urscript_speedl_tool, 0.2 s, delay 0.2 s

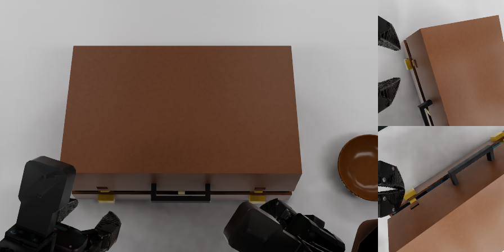R 101 812 173, -23 82 53, 55 -34 76, 0. L -148 784 172, 19 83 52, 95 -1 -32, 47. Camera 861, -1 93 36, 100 1 0

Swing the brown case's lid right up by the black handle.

speedl(in_tool([0.052, 0.019, -0.033, -0.26, 0.41, -0.43]), a=5) # right
rq_move(169) # right
speedl(in_tool([0.021, -0.016, -0.025, 0.06, -0.02, -0.11]), a=5) # left
rq_move(64) # left
